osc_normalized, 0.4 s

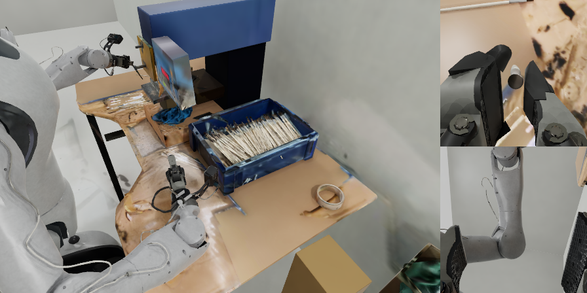R 369 -92 143, 18 97 19, 11 17 -98, 63. L 426 656 170, 73 52 -44, 60 -79 6, 7. Camera 212 -709 751, 35 67 -66, 88 -47 0

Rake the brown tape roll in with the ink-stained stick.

[0.007, -0.004, 0.003, 0.034, 0.059, -0.023, -0.06, 0.038, 0.075, 0.005, 0.036, 0.006, 0.069, 1.00]
